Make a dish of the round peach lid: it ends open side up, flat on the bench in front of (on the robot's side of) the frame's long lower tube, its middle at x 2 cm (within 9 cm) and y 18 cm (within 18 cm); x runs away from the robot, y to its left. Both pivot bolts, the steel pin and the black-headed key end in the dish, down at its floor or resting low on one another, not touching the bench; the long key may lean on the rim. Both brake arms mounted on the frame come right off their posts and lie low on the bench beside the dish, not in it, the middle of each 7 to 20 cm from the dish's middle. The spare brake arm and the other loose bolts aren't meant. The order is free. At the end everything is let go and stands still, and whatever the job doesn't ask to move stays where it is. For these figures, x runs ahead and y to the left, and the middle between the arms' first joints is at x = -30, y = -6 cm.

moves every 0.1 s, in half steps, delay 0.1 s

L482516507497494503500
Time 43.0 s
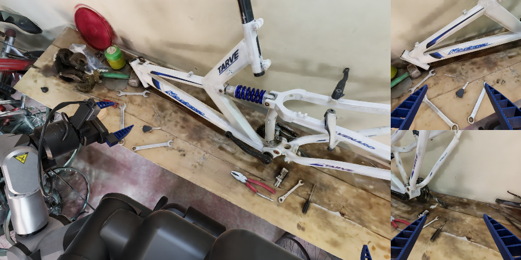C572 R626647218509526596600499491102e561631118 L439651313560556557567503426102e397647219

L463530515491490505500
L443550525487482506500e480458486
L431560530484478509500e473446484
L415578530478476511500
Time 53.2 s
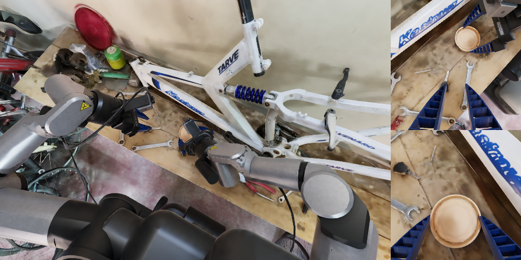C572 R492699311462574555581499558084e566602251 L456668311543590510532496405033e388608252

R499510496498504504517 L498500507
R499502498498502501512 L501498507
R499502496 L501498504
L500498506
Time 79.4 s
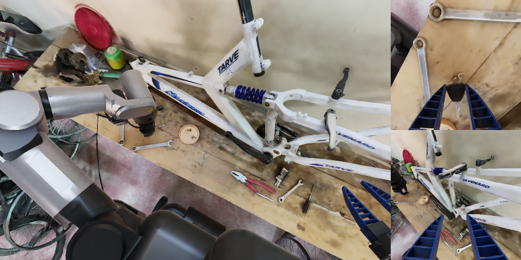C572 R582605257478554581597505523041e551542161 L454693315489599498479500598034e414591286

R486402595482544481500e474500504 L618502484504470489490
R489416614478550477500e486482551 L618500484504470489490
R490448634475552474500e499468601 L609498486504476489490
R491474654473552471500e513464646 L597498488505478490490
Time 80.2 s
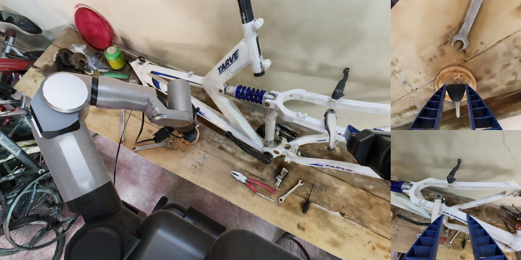C572 R584595286530577557595480476041e552539182 L490694309501600500446500584034e434592296

R507550651494534487500e591558703 L504496505
R515564608504520499500e574554634 L503496503
R505554543500504506500 L503496503
R500520506 L503498503
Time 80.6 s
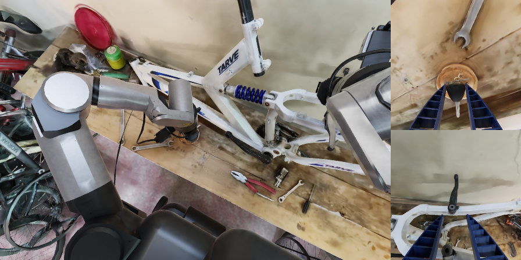C572 R586603308547575546587470461041e564545212 L491694309502600500446501584034e434592296

L503498503
hold
hold
hold
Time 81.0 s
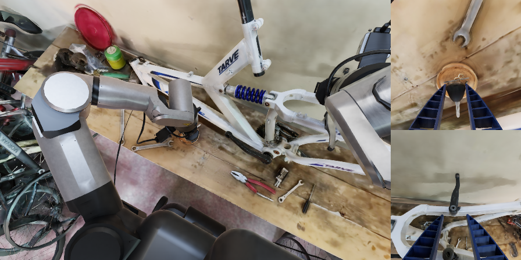C572 R586604309546576546587470461041e565546213 L491694310502600501446500584034e434592296

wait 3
L500516500
L500534500
L495538497
L493530495
L495516497498500501514
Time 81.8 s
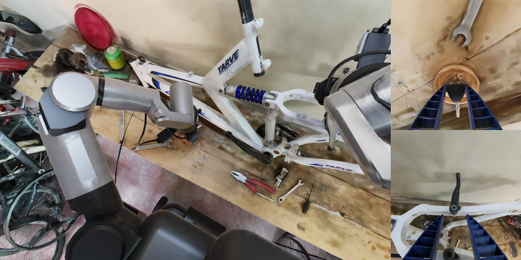C572 R586604309546576546587470461041e565546213 L492698310502600501446500584034e435593297

L495508497498500501507
L496504498
L497504497
L497504497
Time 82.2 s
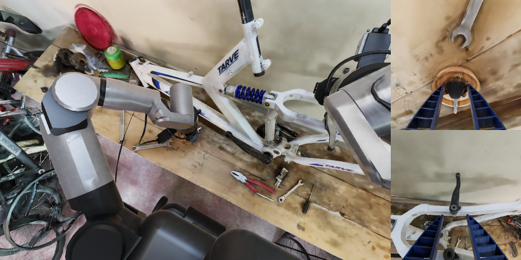C572 R586604309546576546587470461041e565546213 L492699310502600501446500584041e436594297

L497502497
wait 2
R509518511503508497493 L496466498498496501500
R517534523503516495493 L495430497497492500500
R518538521500512494495e523530543 L482402491489460491500
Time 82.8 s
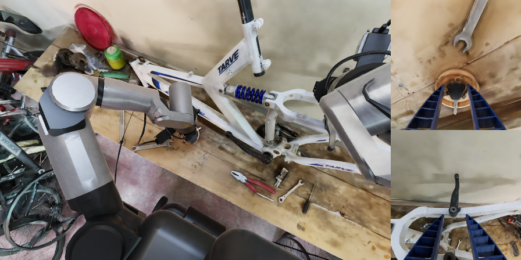C572 R587606310550574545585469457037e565547215 L490696309501600499444501583041e433593296

R511534517 L462394480478430487500
R513524512 L448398476474418485500
R516518513 L452402475476416484500
R512510508 L458420478480430488500
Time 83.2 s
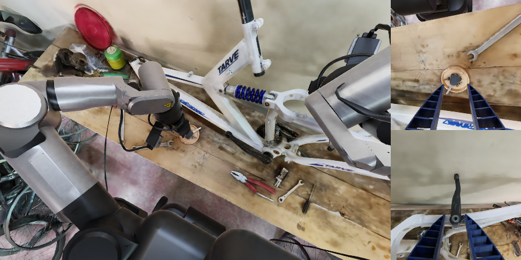C572 R590612313552574543583468455034e568551221 L482676304513598486412518544041e418587286

R505504503 L466434484484446490500
R501500502500500500465e514508504 L482464491492472494500
R500500500500500500465e515508503 L496486498499492498500
R500500500501500502479 L503496497
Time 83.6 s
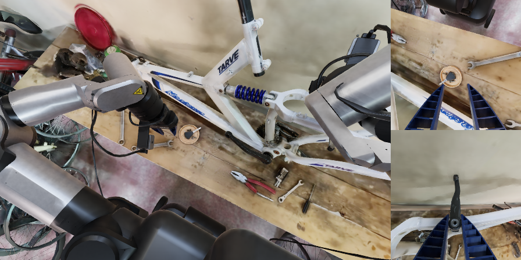C572 R591613314552574543583467455020e570552222 L476666302524596483404526512041e407587277

R500500500500502500482
R500500500500500500482
R500500500500500500482
hold
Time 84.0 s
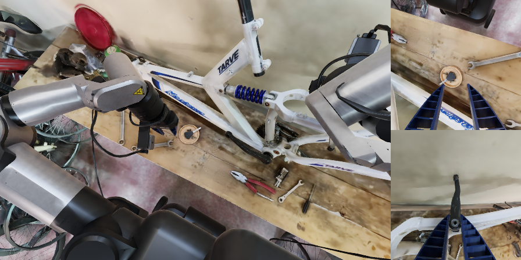C572 R591613314552574543583468455018e570553222 L476665301523596483404526511041e407587277

hold
hold
R499496498495502504490
R496492498491504505490
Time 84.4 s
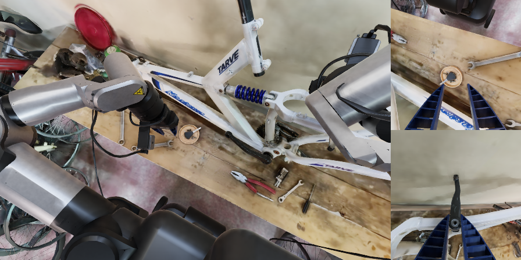C572 R591613314552574542583468455018e571553223 L476665301523596483404526512041e407587277

R496486501493504504490
R497484505495502504490
R495480507
R495476510
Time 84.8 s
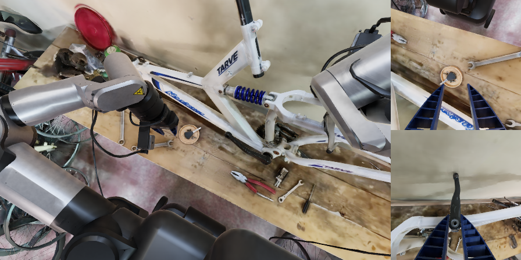C572 R590612313550578536583468454018e572557226 L476665301523596483404526512041e407587277

R493474511506498498490
R492476509506498498490
R494480502503498497490
R493478504506498498490
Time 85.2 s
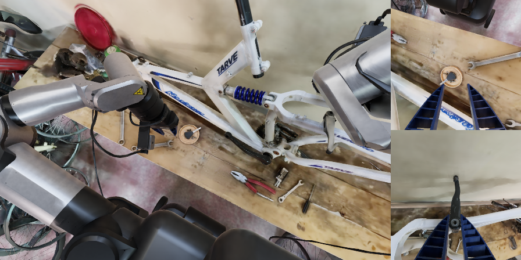C572 R589608314551577538583468454018e573558227 L476665301523596483404526512041e407587277

R497484503
R498492501
R500496500
R500496500
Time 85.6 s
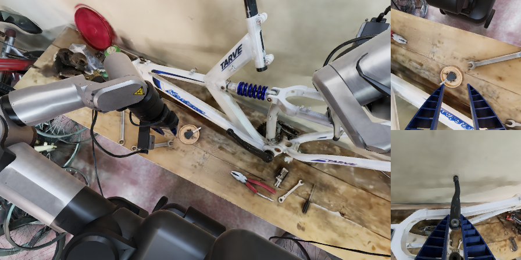C572 R589606315551576540583468454018e573557227 L476665301523596483404526512041e407587277

R500494503
R500496503
hold
hold
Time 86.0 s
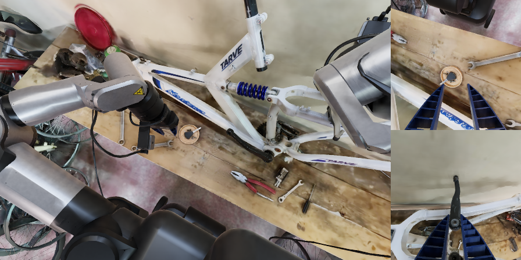C572 R589606315551576540583468454018e573557226 L476665301523596483404526512041e407587277

hold
R489474478501496502490
R481448456504492502490
R477434430521474509490
R477440414533458517490e606464321
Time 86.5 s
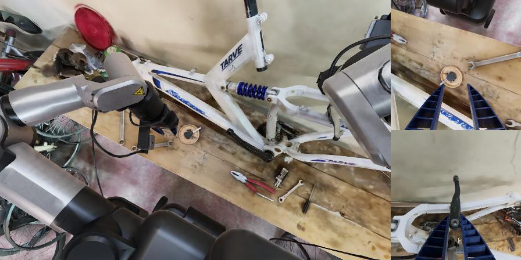C572 R586599309548575546586471458018e577554217 L476665301523596483404526512041e407587277

R483442399538450520490e622502300
R482448398540450519490
R478462400537448519490
R473472403534446518490
